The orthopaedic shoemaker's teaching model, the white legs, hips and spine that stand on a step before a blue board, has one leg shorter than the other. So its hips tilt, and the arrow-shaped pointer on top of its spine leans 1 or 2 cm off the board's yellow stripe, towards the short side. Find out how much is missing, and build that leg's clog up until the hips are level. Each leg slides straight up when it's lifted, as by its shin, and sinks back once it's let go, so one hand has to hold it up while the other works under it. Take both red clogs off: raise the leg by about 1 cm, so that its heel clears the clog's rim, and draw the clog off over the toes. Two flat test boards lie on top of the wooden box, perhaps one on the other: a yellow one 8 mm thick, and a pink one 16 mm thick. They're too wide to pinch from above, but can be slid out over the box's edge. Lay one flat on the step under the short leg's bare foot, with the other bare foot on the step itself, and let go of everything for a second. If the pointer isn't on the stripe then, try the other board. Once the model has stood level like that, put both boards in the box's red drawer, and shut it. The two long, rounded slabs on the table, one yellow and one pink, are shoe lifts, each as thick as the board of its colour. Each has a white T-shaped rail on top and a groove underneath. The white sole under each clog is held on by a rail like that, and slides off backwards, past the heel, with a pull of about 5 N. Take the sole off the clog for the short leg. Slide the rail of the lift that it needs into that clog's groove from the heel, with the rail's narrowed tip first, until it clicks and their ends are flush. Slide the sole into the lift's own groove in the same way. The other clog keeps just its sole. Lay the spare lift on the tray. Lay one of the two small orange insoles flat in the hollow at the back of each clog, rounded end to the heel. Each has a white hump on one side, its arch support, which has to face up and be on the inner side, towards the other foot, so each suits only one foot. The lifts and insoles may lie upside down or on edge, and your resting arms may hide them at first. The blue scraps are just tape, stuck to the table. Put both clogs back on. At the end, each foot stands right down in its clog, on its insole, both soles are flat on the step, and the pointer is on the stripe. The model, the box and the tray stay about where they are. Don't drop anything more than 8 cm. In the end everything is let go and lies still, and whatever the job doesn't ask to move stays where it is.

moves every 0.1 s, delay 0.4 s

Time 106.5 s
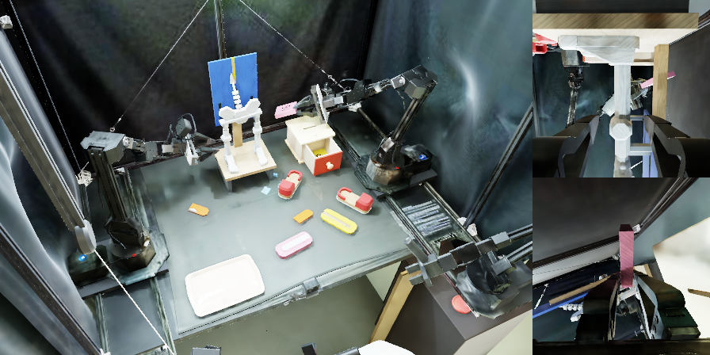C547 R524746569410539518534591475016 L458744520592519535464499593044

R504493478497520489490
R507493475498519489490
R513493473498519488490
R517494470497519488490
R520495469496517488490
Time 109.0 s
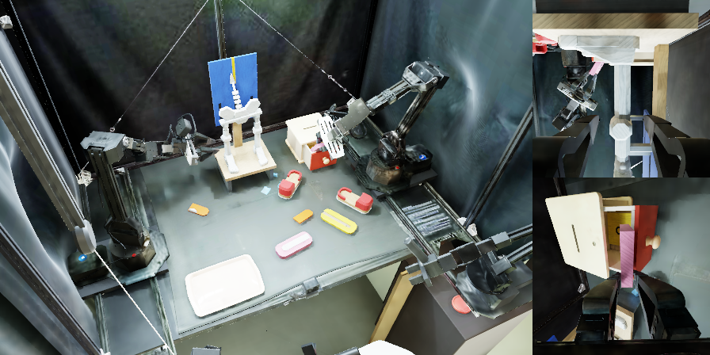C547 R550759531486585551531553421016 L458744520592519535464499593044

R500513510502501498490
R500512508502501497490
R502513507502501497490
R502514507501502497490
R503515508501502496490
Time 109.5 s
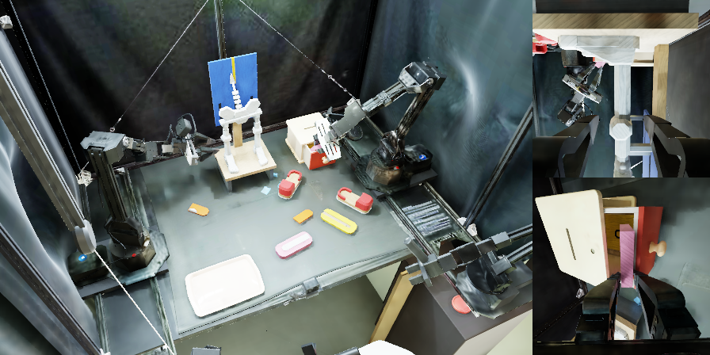C547 R549764535485584552531554422016 L458744520592519535464499593044

R503514507501502495490
R505514506501502495490
R506513506501502495490
R506512505501502495490
R507512505501503494490
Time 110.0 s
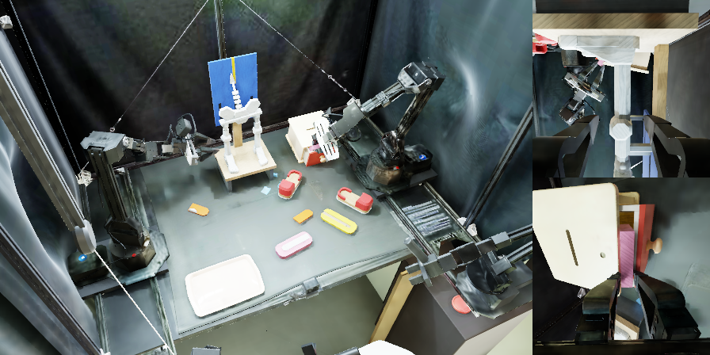C547 R547766537483584552531555422016 L458744520592519535464499593044

R507512505501502494490
R507512505501502494490
R507512505501502494490
R507512505501502494490
R506511505501502495490
R505509505500502495490
R502505504499501496490
R500502504497501497490
R500500506496501497490
R499499507495501497490
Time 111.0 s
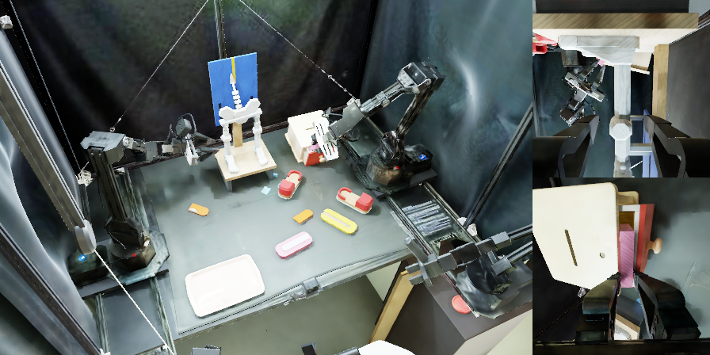C547 R547766537482584552531555422016 L458744520592519535464499593044

R498499508495501497490
R498500508495501496490
R499501507495502495490
R498500507496503494490
R500500507496503493490
